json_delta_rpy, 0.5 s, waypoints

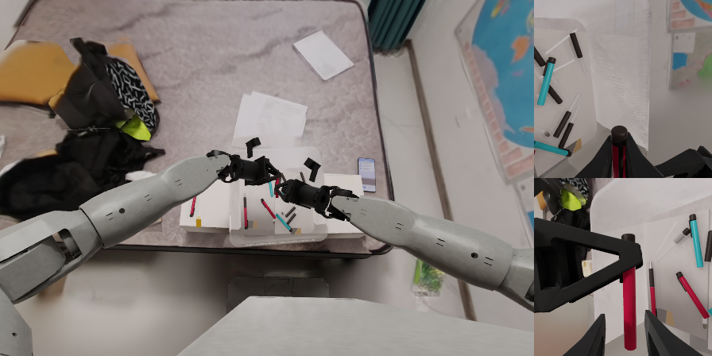R 426 20 331, 39 69 -60, 2 -66 -75, 30. L 476 33 318, 12 -79 -60, -3 -61 79, 9. Base. Head 0 68. Camera 160 58 1094, 37 1 -93, 2 -100 0

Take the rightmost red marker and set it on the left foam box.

{"right": {"position": {"x": -24.7, "y": -27.8, "z": -16.7}, "rotation": {"roll": -11.6, "pitch": 2.2, "yaw": 10.2}, "grip": 0.34}, "left": {"position": {"x": -3.5, "y": 10.7, "z": 17.4}, "rotation": {"roll": -0.1, "pitch": -0.6, "yaw": -0.5}, "grip": 0.00}, "base": {"forward": -0.1, "left": 0.2, "turn_left": 0.0}}
